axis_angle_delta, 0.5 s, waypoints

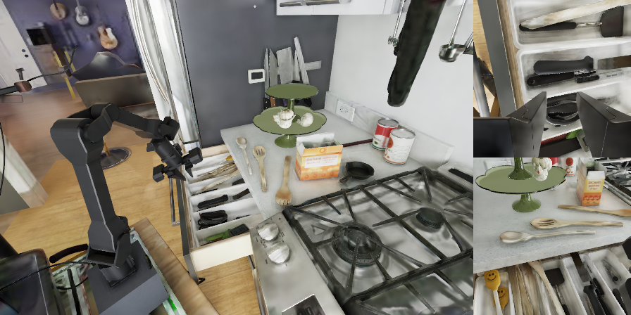R 316 186 30, 35 -3 -94, 82 -48 31, 26. Camera 46 -485 544, 51 67 -54, 76 -65 -9

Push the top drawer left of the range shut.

position: -13.4 -2.9 -3.8; rotation: -0.58 0.08 0.81 6.6; gripper: 2.7
